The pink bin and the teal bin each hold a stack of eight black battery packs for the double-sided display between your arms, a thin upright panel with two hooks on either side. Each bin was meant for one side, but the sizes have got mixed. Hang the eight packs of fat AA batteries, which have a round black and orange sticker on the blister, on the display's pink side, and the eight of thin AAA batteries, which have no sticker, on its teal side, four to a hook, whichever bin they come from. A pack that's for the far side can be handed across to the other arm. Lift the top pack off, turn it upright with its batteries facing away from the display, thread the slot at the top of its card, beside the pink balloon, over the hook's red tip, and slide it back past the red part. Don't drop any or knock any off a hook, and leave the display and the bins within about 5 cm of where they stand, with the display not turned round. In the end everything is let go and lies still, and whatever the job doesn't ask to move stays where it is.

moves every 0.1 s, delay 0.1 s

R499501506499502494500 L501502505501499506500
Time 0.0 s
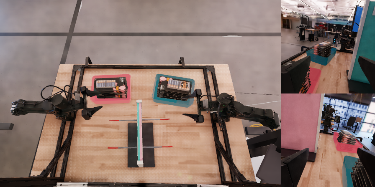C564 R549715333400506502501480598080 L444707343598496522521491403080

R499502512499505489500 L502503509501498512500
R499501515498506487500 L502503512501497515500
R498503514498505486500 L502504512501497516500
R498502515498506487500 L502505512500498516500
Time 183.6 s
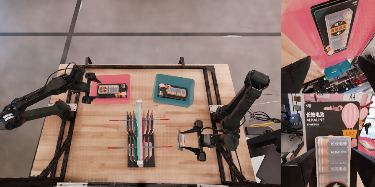C564 R540704287400508503502489599056 L434731367561578518512469594079

R499497493499499502490 L496505505495496504500
R498497491498500502490 L496505506494496505500
R498495490497500503490 L495505507493496506500
R499497491498499502490 L495505507494496506500
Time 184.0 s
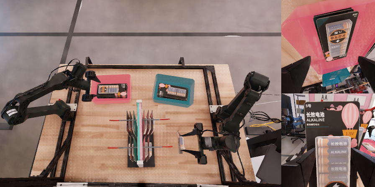C564 R539702284400505501501491600056 L433733369555582515509476597079

R499498494 L497504505496497504500
R498498495498500501490 L497503505496498503500
R498497494497500502490 L497503505496498503500
R498497494498500502490 L497504505496497504500
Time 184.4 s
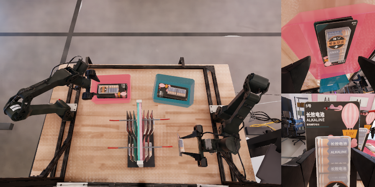C564 R539702281400503500500493600056 L431734372549587511506484598079

R498497495498500502490 L498504504496498504500
R498498496 L498503504497498503500
R498498495498500501490 L497503504497498503500
R498499495 L497503504497498503500
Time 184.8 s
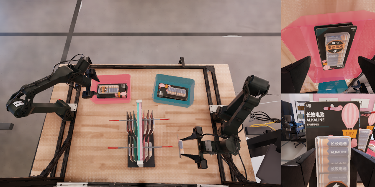C564 R538701278400501500500496600056 L430735373543590508503490599079

R498498496498500501490 L498502503498498503500
R497499498 L498503503497498503500
R497499499 L498503504497498503500
R496499500 L497503504497498503500
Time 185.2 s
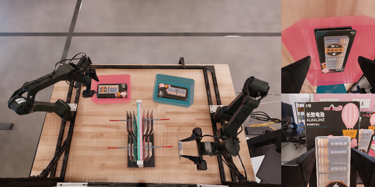C564 R537700277400500500500498600056 L429736374540592506501493600079

R496500500 L498503504497498503500
R497500499 L498503503497498502500
R497500499 L498502503497498502500
R496499500 L498503503497498503500
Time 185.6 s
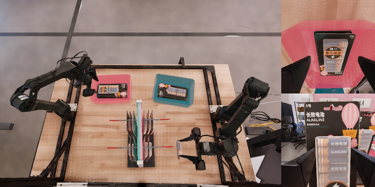C564 R536701277400500500500498600056 L428737375536593502499498600079

R497500500 L499502503
L500502502
hold
hold
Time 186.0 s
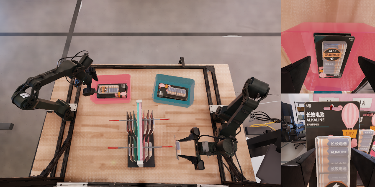C564 R535701278400500500500498600056 L427738376534594501497500600079

hold
R498498500 L502506502500501499500
R496497500 L503511503
R495498499 L504514503500502499500
R495498499 L504514503
R494500500 L505513504501502499500
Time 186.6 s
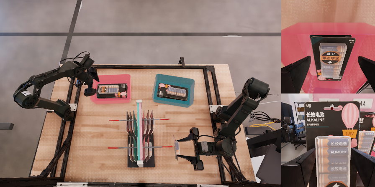C564 R533700277400500500500498600056 L429742377535594500498500600079

R494500500 L505513503
R494501500 L505513502
R495502499 L504512500
R494502500 L503509500
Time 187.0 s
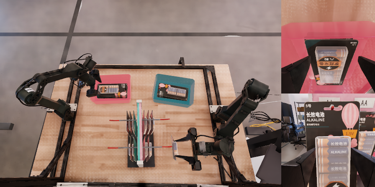C564 R531700277400500500500498600056 L431747378536593500500500600079

R495501500 L503507500
R494501500 L502505501
R495501499 L501503500
R494502499 L500502500500500500460
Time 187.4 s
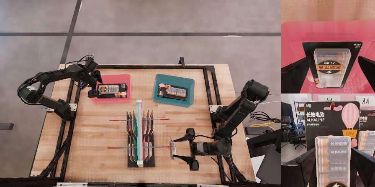C564 R529701277400500500500498600056 L432749378536593500500500600079

R493503500 L500501500500500500460
R490502500500500502490 L500501500500500500460
R487501500500500504490 L500500500500500500460
R486500499500500506490 L500500500500500500460
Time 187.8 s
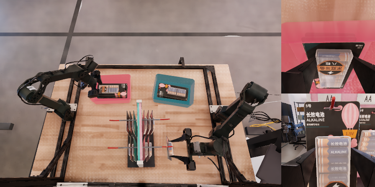C564 R526702277400500501501498600056 L432750378536593500500500600056

R486500499500500506490 L500500500500500500460
R485501500500500505490 L500499500
R485501500500500505490 L500498500
R486501499500500505490 L500494500
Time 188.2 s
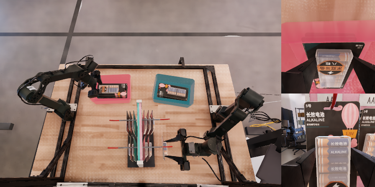C564 R520702277400492501501498600056 L432750378536593500500500600056

R486500499500500505490 L500490501
R486500499500500505490 L501486501
R486501500500500505490 L501485501
R492500500500500503490 L500490501
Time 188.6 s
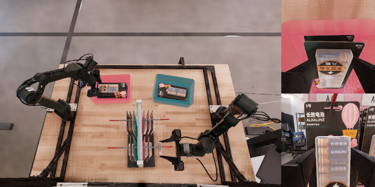C564 R514702277401485501501498600056 L431747378535594500500500600056

R492500499500500503490 L500491500
R491500499500500503490 L501489500
R492500500 L501489501
R494500500500500502490 L501490500
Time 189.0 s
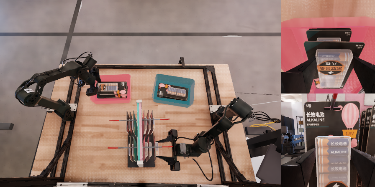C564 R510703277402480501501498600056 L431742378535594500500500600056

R496500500 L500490500
R496500500500500502490 L500490501
R497500500 L500493501
L501493500
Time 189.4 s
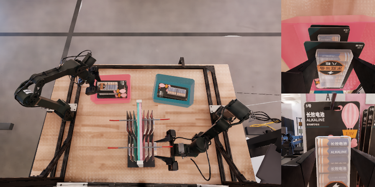C564 R508703277402478501501498600056 L431739378535594500500500600056

L501493500
L501493501
L501493501
L501493500
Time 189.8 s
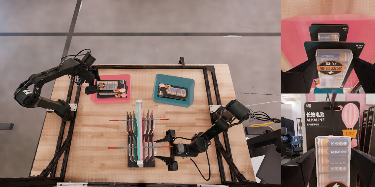C564 R508703277402478501501498600056 L431737378535594500500500600056

L500494500
L500494500
L501494501
L501494501
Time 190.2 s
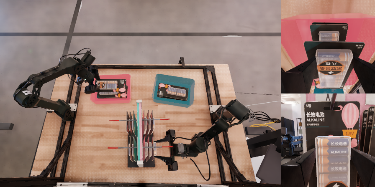C564 R508703277402478501501498600056 L431735378535594500500500600056

L500494500
L500494500
L500496500
L501496501
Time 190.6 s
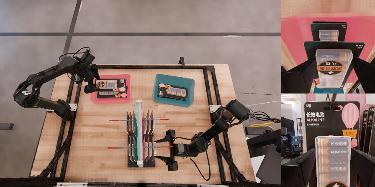C564 R508703277402478501501498600056 L431733378535594500500500600056

L501495500
L501493500
L500496500
L500498500
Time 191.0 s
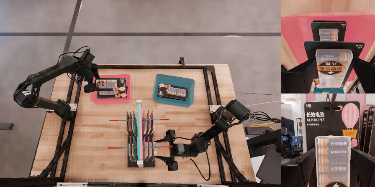C564 R508703277402478501501498600056 L431732378535594500500500600056

hold
hold
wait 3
R500500499500500500525 L502498501503500500490
R501500499500500500525 L504495502506500499490
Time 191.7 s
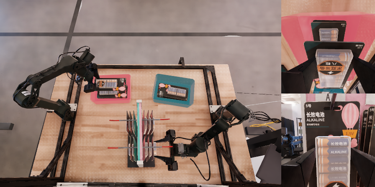C564 R508703277402478501501498600057 L432731378536593501500499600056

R500500500500500500522 L505494502507501499490
R500501500500500500505 L505495502507501500490
R506501501 L506495503508500500490
R512501500500500498500 L506495503509500499490
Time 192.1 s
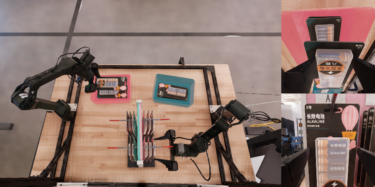C564 R508702277403478501501498600079 L434729379536593509501490599056

R512501500 L505496502507500499490
R511500501 L505496502506500499490
R511501501500500499500 L505496503506500500490
R510500506498503498500 L506495502507500500490
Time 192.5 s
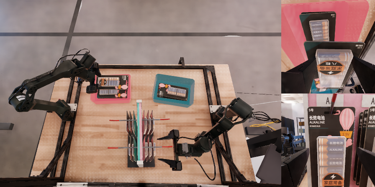C564 R513702277402479500501499600079 L436727380538591518501480598056

R509500511497507497500 L506496502507500499490
R508500513496509497500 L506496502507500499490
R506499514496508498500 L505496503506500499490
R505500514496508498500 L506496503506500499490
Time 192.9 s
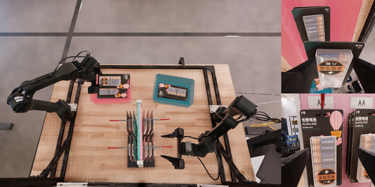C564 R517702281402482510510502599079 L438726380539588526501471596056

R505499514497508498500 L506497503506500499490
R504500515497508498500 L506496502507500499490
R504499515497508498500 L506496502507500499490
R503500515497508498500 L506496503506499499490
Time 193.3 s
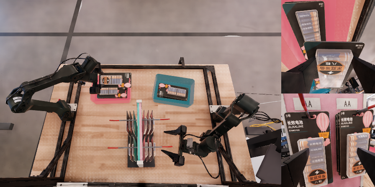C564 R519701287403485522521506598079 L441724381540585534501463593056

R503499515497508498500 L506496503506499499490
R503499515497508499500 L507496502507500499490
R503499514497507499500 L507496502507500499490
R503499515498507499500 L506496503506500499490
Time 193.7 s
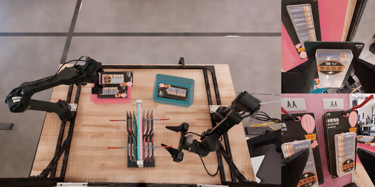C564 R520701292406488532531509595079 L443723382541582540500456590056

R502499515498507499500 L506496503506499499490
R502499515498507499500 L506497503506499499490
R502499515498507499500 L507497502506500499490
R503500515498507499500 L506496502506500499490
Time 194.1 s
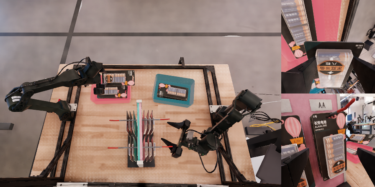C564 R521700298409490541540512591079 L446722383542577547499448586056

R503499515498507499500 L506496502506499499490
R502499515498506499500 L506497503506499499490
R501499515498506499500 L506497503506499499490
R502499514499506499500 L506497503506499499490
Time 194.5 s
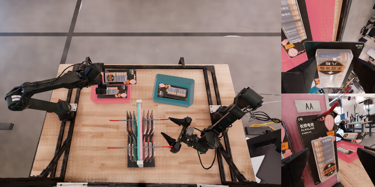C564 R522700304413492549548514587079 L448720384543573554498441581056

R502499515499506499500 L506497502506499500490
R502499515499506500500 L506496502506500500490
R502499515499505500500 L506497503506499499490
R502499515499505500500 L506497503506499499490
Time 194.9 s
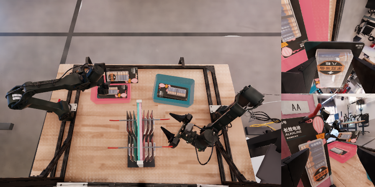C564 R523699311418494557556515582079 L451719385544567560496434575056

R501499515499505500500 L506497503506499499490
R501499515499505500500 L506496502506499499490
R501499514499504500500 L506497502506499499490
R501499514499504500500 L506497502506499499490
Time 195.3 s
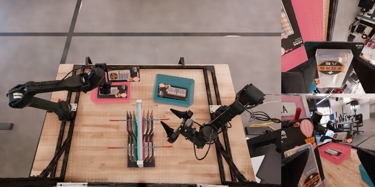C564 R524699316422494562561516578079 L453718386544562565494429570056

R501499515499504501500 L506496503505499499490
R500499515499504501500 L507497503505499500490
R500499515499504501500 L507496502506499499490
R499499514499503501500 L507495502506498499490
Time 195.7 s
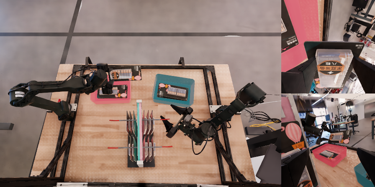C564 R524698322426495567565518574079 L456717386544555571493424564056

R499500514499503501500 L506496502506498499490
R499499514499503501500 L506496503506498499490
R499499514499503501500 L506497503505499499490
R498499514498503502500 L506496502505499499490
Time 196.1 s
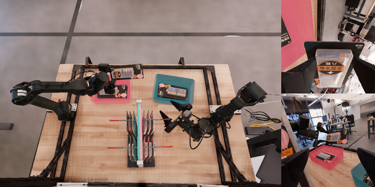C564 R524698328429495570568520570079 L459715387543549576490419558056

R498499515498503502500 L506496502506498499490
R498498515498503502500 L506496502506498499490
R497499514498502502500 L506497502505498499490
R497499514498502503500 L507497502505498499490
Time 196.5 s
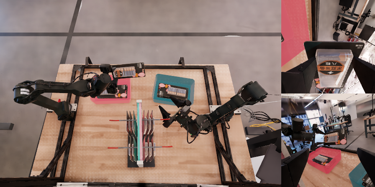C564 R523697333432495573570523567079 L461714388542543580488415552056

R497498514498502503500 L507496502505498499490
R497498514498502504500 L506495503505498499490
R497499514497503504500 L506495503506498499490
R497499513497502504500 L507496502505498499490
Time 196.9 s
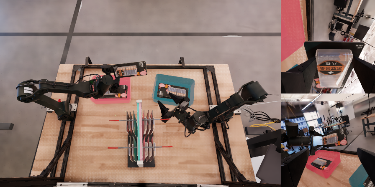C564 R522697340435494575571529564079 L464712389541536584486412545056

R497499514497503504500 L506497501505498500490
R496499514497503504500 L506497502505498500490
R496498514497503505500 L506496502505498499490
R496499513497503505500 L506495502505498499490
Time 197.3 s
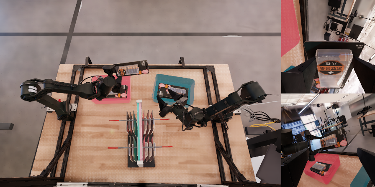C564 R521696346438493578572536560079 L466711390539530587484409538056

R496499514497504505500 L507496502505497499490
R495498514497504505500 L507496502505497499490
R495499514496505505500 L507496502504498499490
R495499514496505505500 L506496502504498499490
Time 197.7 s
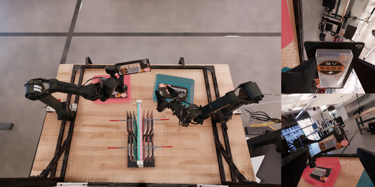C564 R520696350442492581572542555079 L468710390536524590482407532056

R495499513496506505500 L506496502504497499490
R495498513497506505500 L506495502505497498490
R495498514497506506500 L506495502505497499490
R495499514497506506500 L506496501504497499490
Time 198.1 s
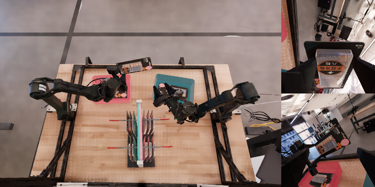C564 R517695356450492586573550546079 L471708391534517593479405525056

R494499513496506506500 L506496501503497499490
R494499513496506506500 L507496502504497498490
R495499514496506506500 L507496502504498498490
R494499513497506507500 L506496502504497499490
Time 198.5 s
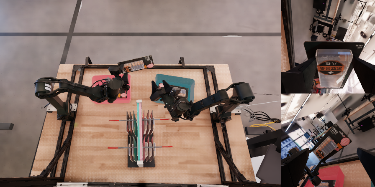C564 R516695361458493590572558538079 L473707392531513594477405520056

R494499513497506507500 L506495502503497499490
R494499513497506507500 L506495501503497499490
R495499514497506507500 L506497502503497499490
R495500514497506507500 L506496501504497498490
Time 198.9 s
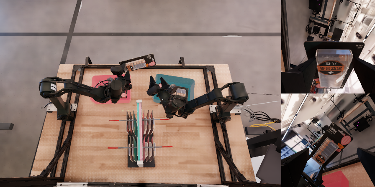C564 R513694367467493594568567529079 L476706392527507596475404514056

R494499513497506508500 L506496502503497498490
R494499513497506508500 L506496502503497499490
R494500513497506508500 L507496502503497499490
R494500513498506508500 L506496502503497499490
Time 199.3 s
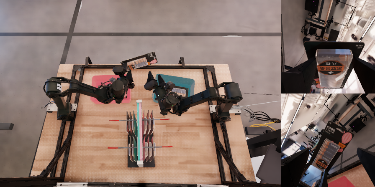C564 R511694373476493597563575521079 L479704393523502597473404509056

R494499512498505508500 L506496501502497498490
R495499511498505507500 L506497501502497498490
R496499511498505507500 L505497501502497499490
R496501509498504506500 L504497501502498499490
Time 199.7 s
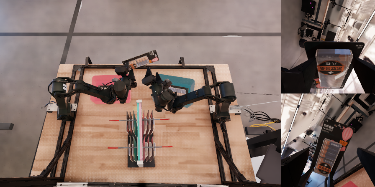C564 R509693378484494598556582514079 L481703394519499598471404504056

R497499508499504505500 L504497501
R497500508499504505500 L503498501501498499490
R497500508499503505500 L503498501
R497500507499503505500 L503498500501498499490
